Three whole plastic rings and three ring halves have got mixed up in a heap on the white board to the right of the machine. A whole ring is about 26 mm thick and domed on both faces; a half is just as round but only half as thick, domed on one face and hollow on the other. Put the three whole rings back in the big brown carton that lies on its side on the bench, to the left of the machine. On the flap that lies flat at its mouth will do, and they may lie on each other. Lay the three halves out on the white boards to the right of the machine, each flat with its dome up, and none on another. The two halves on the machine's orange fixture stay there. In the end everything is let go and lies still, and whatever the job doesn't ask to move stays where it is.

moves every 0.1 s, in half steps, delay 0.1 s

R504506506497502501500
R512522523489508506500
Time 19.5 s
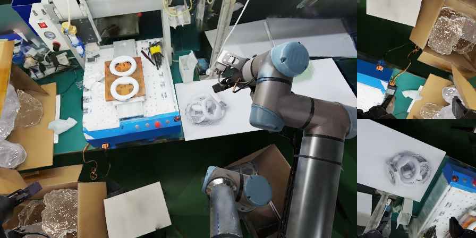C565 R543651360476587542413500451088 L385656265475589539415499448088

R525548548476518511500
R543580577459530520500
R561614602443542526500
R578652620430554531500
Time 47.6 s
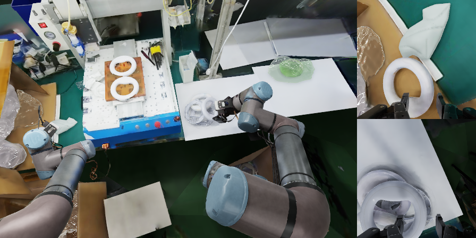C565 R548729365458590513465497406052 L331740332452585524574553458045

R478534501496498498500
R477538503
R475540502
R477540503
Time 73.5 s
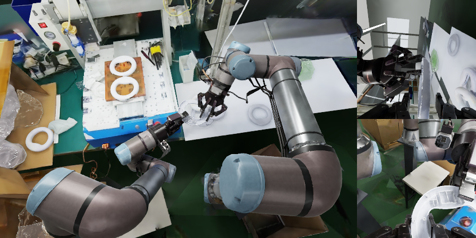C565 R529696345464577447415496552027 L510694348579512560492599490035

L500498500500500500473
R499500497500500500525 L500496500501500498486
R499500497500500500525 L500496500501500498486
R499500497500500500525 L500496500501500498486
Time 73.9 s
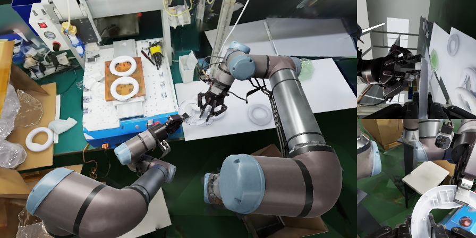C565 R529696345464577447415496552027 L510695348579512560492599490014

R498500499500500500525
R500488500500500500520
R501478503500500500505
R503466503
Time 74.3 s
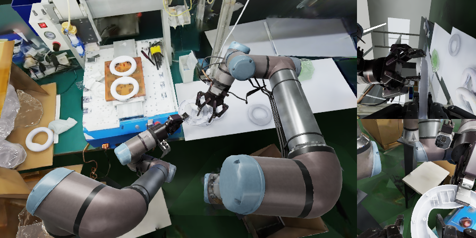C565 R529696344464577447415496552052 L511694348580511560493599490013

R504458506
R504454506511502494500
R505454509519502486500
R506464507519502486500
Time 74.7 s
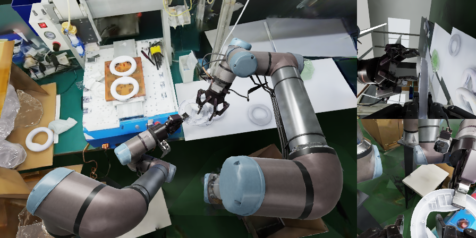C565 R529692345464578448415496552052 L511694348580511560493599490013

R505466509525502482500 L500502500509502508490
R506470507526502480500 L500500500520502515490
R506472507526502480500 L500500500526504520490
R504472506527504481500 L500500500529504523490
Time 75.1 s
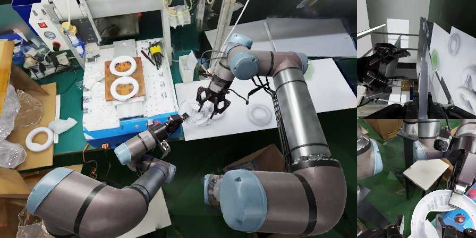C565 R529688345470584456415497553052 L511694348580511559491599494013

R504472506527504481500 L500500500531504524490
R504474506526504480500 L500500500529504523490
R504476506523502481500 L498500499528504521490
R504478506522502483500 L498500499525504519490
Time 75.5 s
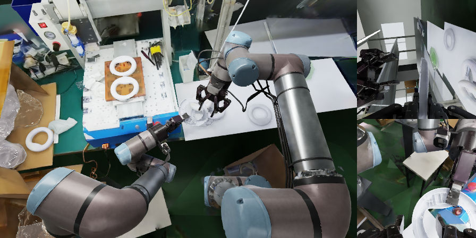C565 R530684346476591466416498554052 L511694348580511559481598506013

R504480506519502486500 L498498499523504518490
R503482503518502488500 L498498499522502516490
R503484503515502489500 L498498499520502515490
R503486503515502489500 L500498500518502514490
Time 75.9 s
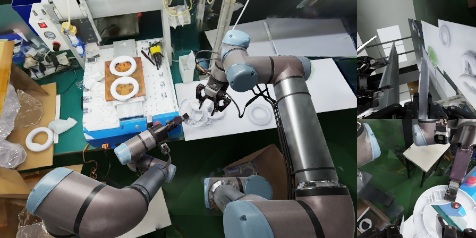C565 R530682347482595474416499554052 L511695348580512559474595516013

R503488503513502490500 L500498500517502511490
R503490503512500492500 L500498500513502510490
R503490503509500493500 L500498500511502509490
R501492503509500495500 L500498500511502509490
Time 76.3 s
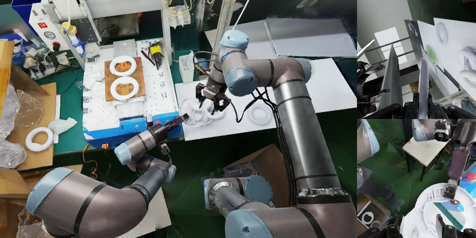C565 R530680347485597479416499555052 L510695348580512559470593523013

R501492503507500494500 L500498500511502509490
R501492503507500494500 L501496498510502507490
R501492503507502494500 L499496497510502507490
R503492503507502494500 L498496499510500507490
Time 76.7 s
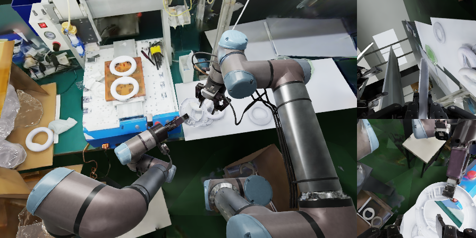C565 R531679347488598482416499555052 L511695348580512559467590527013

R503490503507502494500 L498496499510500507490
R503490503507500494500 L498496499510500507490
R501490503506500496500 L500496500509500508490
R501490503508500497500 L501498498509502508490
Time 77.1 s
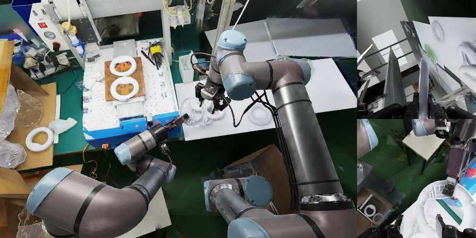C565 R531679347490598485417500555052 L510695348580512560464588530013

R501490503508500497500 L501498498511502509490
R501492503506500496500 L501498498508502506490
R501494503 L501498498540506530490
L501498498571510552490
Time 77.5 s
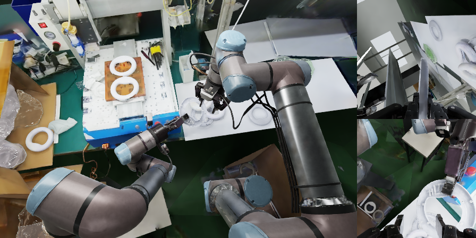C565 R531677347491599488417499555052 L510695348579512560461586535013

L501498498601514575490
L501498498620518590490
L501498498630518598490
L501498498636520601490
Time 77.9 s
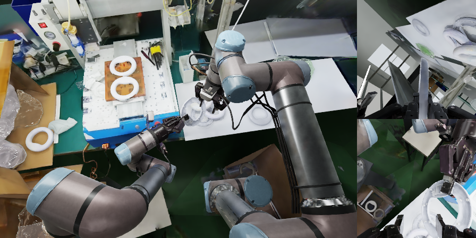C565 R531677347492599488417500555052 L510694348580512560445555563013

L500498500637520603490
L500496500638520604490
L500496500640520605490
L500496500642520606490
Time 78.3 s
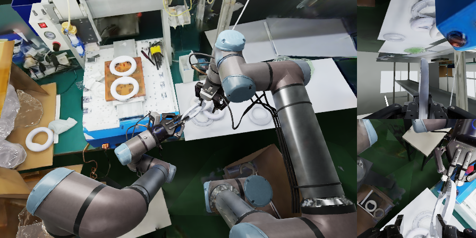C565 R531677348492599488417500555052 L510695348580512559442489580013

L501496498642520606490
L501496498644520606490
L501496498645520609490
L501498498645522609490
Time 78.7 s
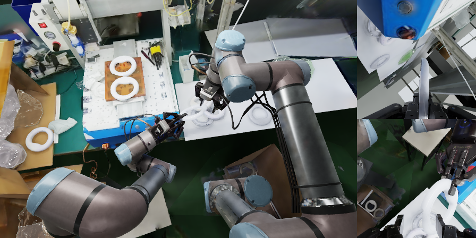C565 R531677348492599488417500555052 L510694348580512560466427559013

L500500500614516585490
L500500500581512560490
L500500500549508538490
L500500500526504520490
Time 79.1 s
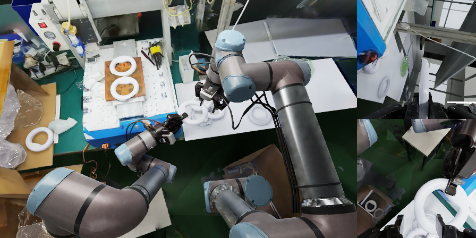C565 R531677348492599488417500555052 L510694348580512560501402518013

L500498500513502510490
L498498499507500505490
hold
hold
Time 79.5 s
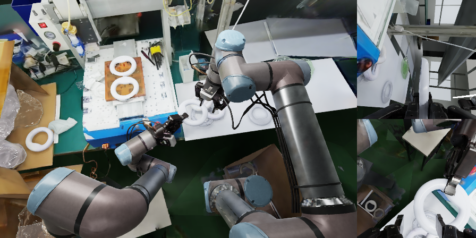C565 R531677348492599488417500555052 L511694348580512559507401510013

hold
hold
hold
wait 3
R501512498501502503500
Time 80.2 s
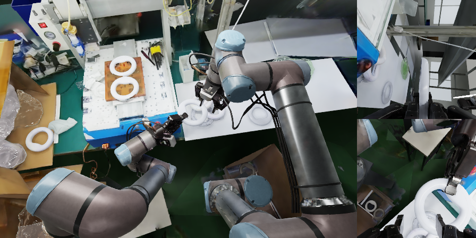C565 R531677348492599488417500555052 L510694348579512560507401509013

R500522496503502503500
R500534496506502507500
R498540495505502509500
R498544495507502509500
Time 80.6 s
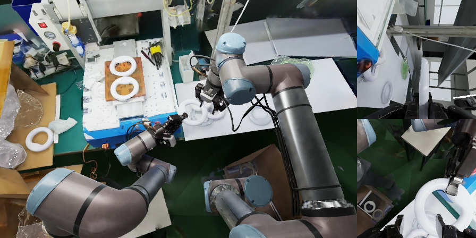C565 R531679347491599489417498556052 L510694348579512560507401510013

R496544494507502509500
R496546494507502509500
R496546494507502509500
R498546495507502509500
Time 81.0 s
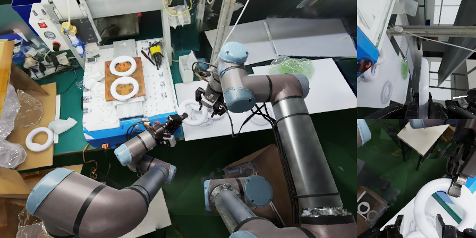C565 R531685346487599492418494556052 L510694348579512560507401510013

R498546495506502511500
R498546495507502509500
R496546494507502509500
R496546494505502509500
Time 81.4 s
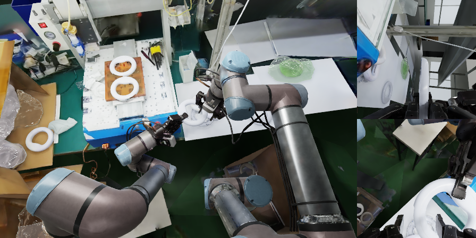C565 R530690345483598495419489557052 L510694348579512560507401510013

R495546496504502506500
R494544498
R493544497
R494534500
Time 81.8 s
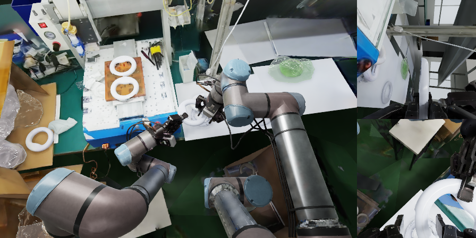C565 R530696345480598496419486557052 L510694348579512560507401510013

R494528500
R494524500
R496518500500500500460
R497512501500500500460
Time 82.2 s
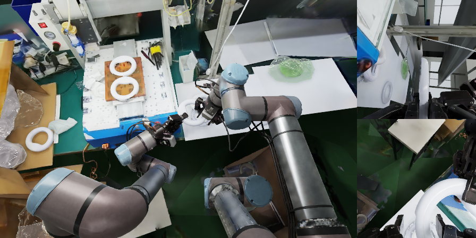C565 R529699345480598497420485557052 L510694348579512560507401510013

R497508501500500500460
R500504500
R500502500500500500461
R501502498500500500473
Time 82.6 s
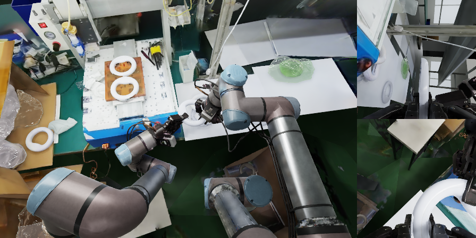C565 R529700345480598497420485557027 L511694348580512559507401510013

R501502498500500500473 L499498502500500500540
R501500498500500500473 L499498502500500500540
L499498502500500500540
L499498502500500500540
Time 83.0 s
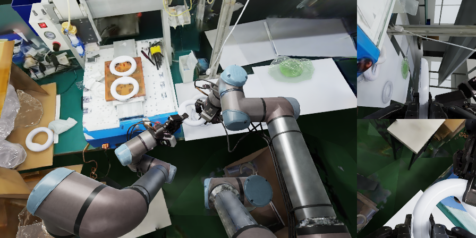C565 R529701345480598497420485557027 L511694348580512559507401510016

R505490504 L495492496500500500540
R508482506 L491484492500500500525
R513476510 L486478487500500500510
R514470513 L483474484500500500507
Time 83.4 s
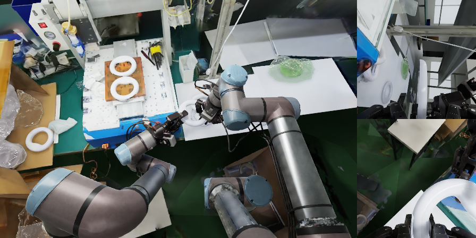C565 R529700345480598497420485557027 L510693348579512560507401510054

R516468513 L482472481
R516466513 L482472481
R516466513 L482470481
R516466513 L482470481
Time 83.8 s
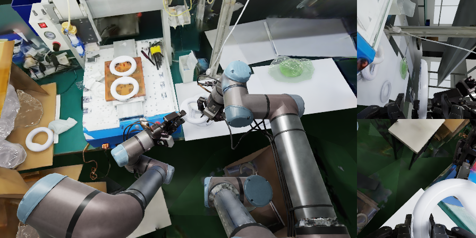C565 R531697346480598497420485557027 L508690346579512560507401510060

R512474512 L487478486
R509482508 L489486489
R506488507 L494492493
R503492503 L498496495
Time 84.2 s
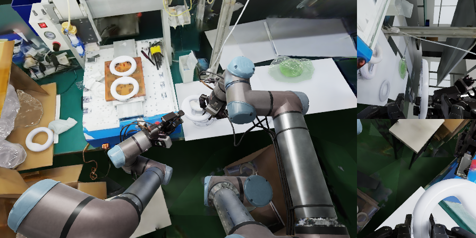C565 R533694347480598497420485557027 L506687344579512560507401510060

R501494503 L500498496
R501496503
hold
hold
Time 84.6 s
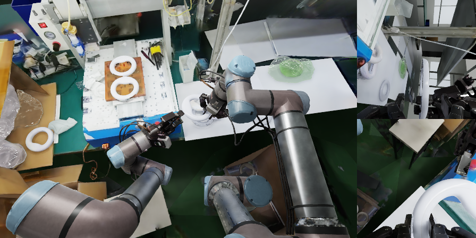C565 R533693347480598497420485557027 L506687344579512560507401510060

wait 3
R504502510
R519508543503496499490
R544518590505494498490
R577532647508490497490
R616552699510486496490
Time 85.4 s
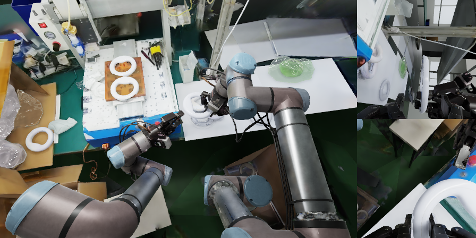C565 R535694352480598498419485556027 L506687344579512560507401510060

R602546669508488497490
R637566695510486496490
R674590715510484496490
R648578673510486496490
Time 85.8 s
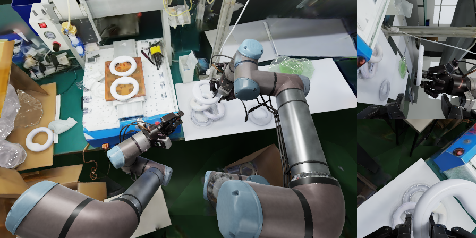C565 R548700374481598500416484551027 L506687344579512560507401510060

R689606690511484494490
R644584637509488495490
R686612650509486495490
R644588611506490496490
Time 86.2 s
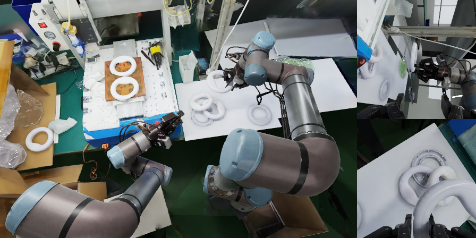C565 R568711396483599503412484545027 L506687344579512560507401510060

R687620622507486494490
R718646622508486492490
R681622596505488493490
R697640590505486493490
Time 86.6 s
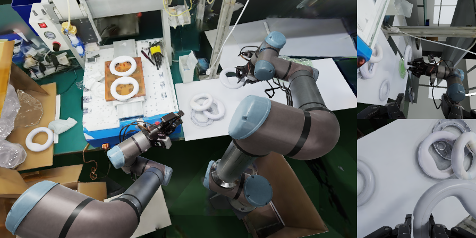C565 R589724411485599505410484540027 L506687344579512560507401510060

R693642573505488493490
R683638560505488493490
R649614543504490495490
R602580526503494497490
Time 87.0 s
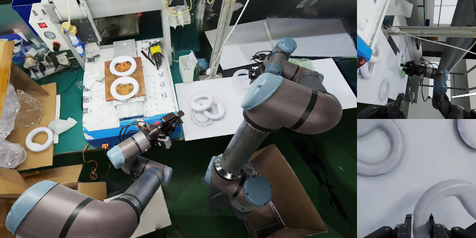C565 R612740421488599507407486535027 L506687344579512560507401510060

R562548513
R532526507
R516512503
R506506502
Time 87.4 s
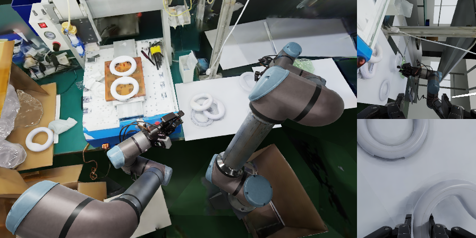C565 R622748423488599507407487533027 L506687344579512560507401510060

hold
hold
hold
hold
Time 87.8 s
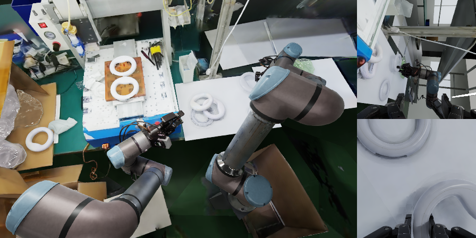C565 R623749423488599508407487533027 L506687344579512560507401510060

hold
R498508499498500499490
R498516499494498500490
R499526497492498499490
R501534498489498500490
R501536498489500500490
R501536498491500501490
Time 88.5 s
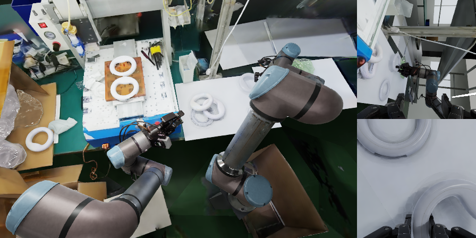C565 R622751423489599505406488533027 L506687344579512560507401510060

R500532500494500500490
R500528500
R500520500
R502514501
